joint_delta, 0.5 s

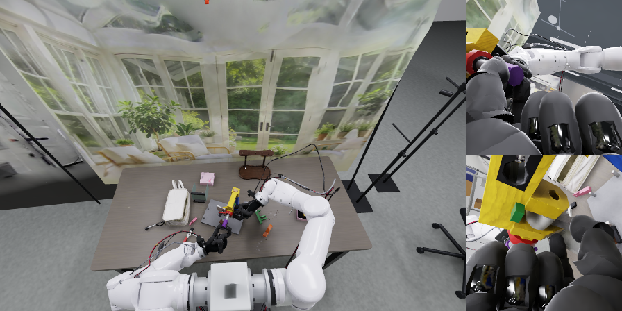R joints -7 -57 -31 -67 -117 43 -74, 413 -31 185, 38 78 -50, 91 -42 4, 19, tips -14 -136 204, -4 -156 196, -10 -118 108, 4 -116 106, 15 -113 97. L joints 80 -42 -25 -94 -132 39 -34, 318 26 213, 82 -29 50, -35 -94 2, 16, tips -9 143 196, -1 155 181, -8 128 111, 4 125 96, 20 119 86. Camera -103 -8 1268, 65 -3 -76, -5 -100 -1

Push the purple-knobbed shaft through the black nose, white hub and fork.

R507528495478494505496502t501499500i500500500m500500500r500500500l500500500 L500500500500500500500484t500501500i500500500m500500500
